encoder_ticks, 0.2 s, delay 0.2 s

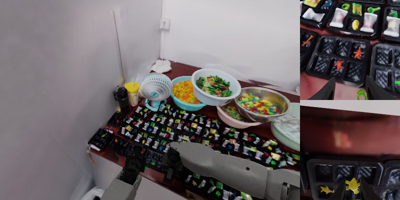R joints -41 -32 80 86 46 12 70, 476 -60 45, 1 -1 -100, 33 94 0, 19. L joints -7 15 -23 -96 20 37 -19, 527 122 63, 71 -6 -70, -16 -98 -7, 41. Torso joints -170. Base. Camera 157 58 873, 72 0 -70, 0 -100 1
1580,1681,2962,3028,2574,2187,2847,19,1965,2218,1786,959,2274,2469,1832,41,-170,0,0,2048

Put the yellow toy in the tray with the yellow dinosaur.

1589,1672,2956,3028,2569,2169,2843,12,1956,2215,1779,969,2267,2449,1828,42,-170,0,0,2048
